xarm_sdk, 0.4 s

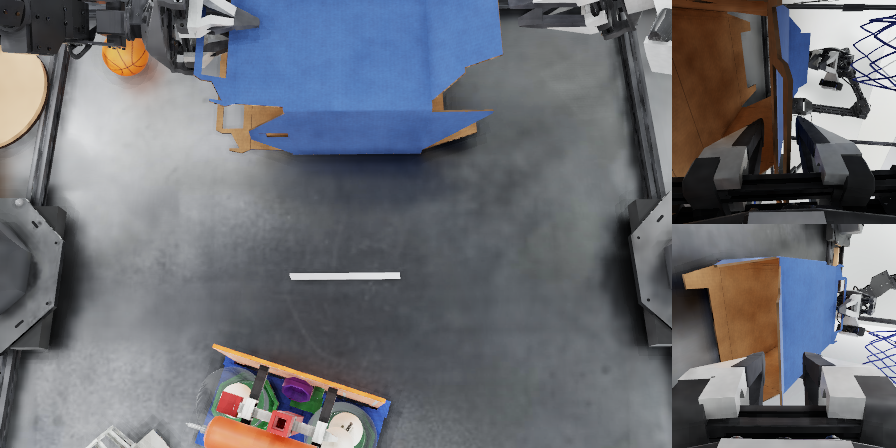R 267 -209 191, 0 85 -53, 2 53 85, 29. L 289 118 133, 1 -99 -14, 0 -14 99, 32. Camera -173 -7 781, 30 2 -95, 0 -100 -2
right.set_servo_cartesian([267.5, -209.1, 191.4, 122.0, -1.0, 179.1])
right.set_gripper_position(309)
left.set_servo_cartesian([288.5, 117.6, 132.6, 98.1, 0.0, 0.4])
left.set_gripper_position(332)

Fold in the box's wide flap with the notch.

right.set_servo_cartesian([267.5, -209.0, 191.2, 122.0, -1.0, 179.1])
right.set_gripper_position(317)
left.set_servo_cartesian([288.6, 114.2, 131.0, 98.2, 0.0, 0.0])
left.set_gripper_position(155)
